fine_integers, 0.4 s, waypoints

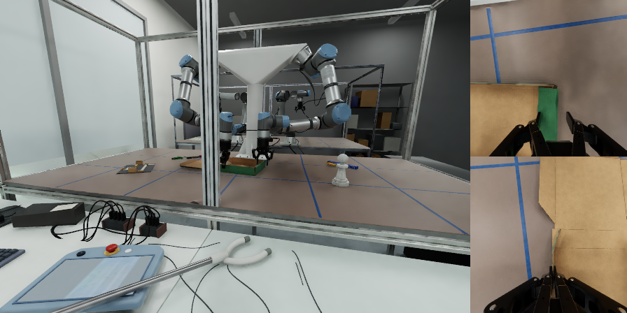R 545 -97 39, -8 -9 -99, -99 15 7, 4. L 425 127 39, 0 0 -100, 15 99 0, 60. Camera 1688 256 341, -95 -23 -20, -24 97 0
54500,-9707,3938,19656,-22902,199,397,42500,12674,3934,2394,31320,-26,6001

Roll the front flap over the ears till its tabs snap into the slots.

54544,-9899,3938,19625,-23023,270,2,42595,12286,3934,2401,31332,42,3482
